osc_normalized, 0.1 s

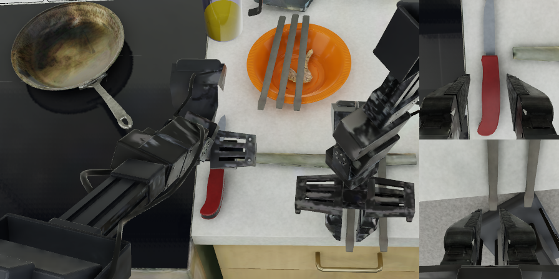R 280 -227 33, -2 1 -100, -55 -84 1, 20. L 470 -107 47, 38 -21 -90, -50 -87 -1, 41. Camera -12 0 854, 54 -12 -84, -40 -91 -13

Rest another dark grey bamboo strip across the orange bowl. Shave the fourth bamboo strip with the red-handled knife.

[0.002, -0.001, -0.001, 0.000, 0.000, 0.000, 0.37, 0.000, 0.000, 0.000, 0.000, 0.000, 0.000, -0.25]
